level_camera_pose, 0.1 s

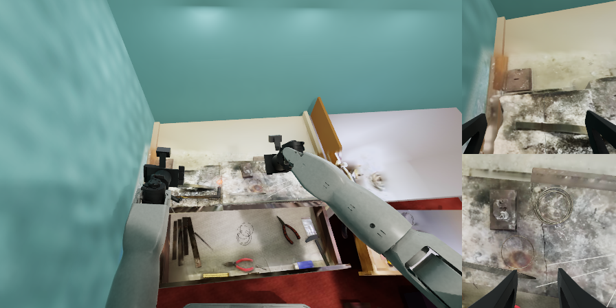R 156 755 462, -15 93 34, 98 10 16, 35. L -235 727 441, -8 61 79, 99 13 -1, 89. Base. Camera 883, 0 82 57, 100 0 0
R539689365485593534598510516035 L441682360492561579599513499089 B500500500

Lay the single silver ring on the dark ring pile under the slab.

R533693364485595526598511515036 L441681361492561579599513499089
